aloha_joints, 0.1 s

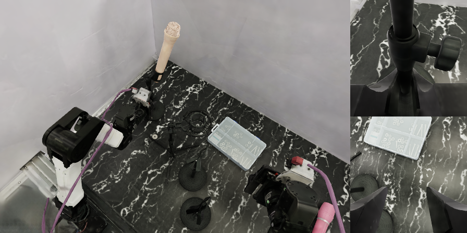R joints 21 91 76 -21 -1 13, 416 -124 217, 75 32 -59, 26 -95 -18, 59. L joints 9 118 43 67 0 1, 497 384 67, 98 15 -14, 15 -99 0, 14. Camera 149 -3 853, 39 29 -87, 61 -79 0
[0.159, 2.066, 0.758, 1.175, 0.002, 0.012, 0.15, 0.374, 1.580, 1.325, -0.371, -0.015, 0.221, 0.65]

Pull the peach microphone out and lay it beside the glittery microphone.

[0.158, 2.066, 0.758, 1.174, 0.000, 0.012, 0.00, 0.471, 1.495, 1.255, -0.248, 0.031, 0.294, 0.65]
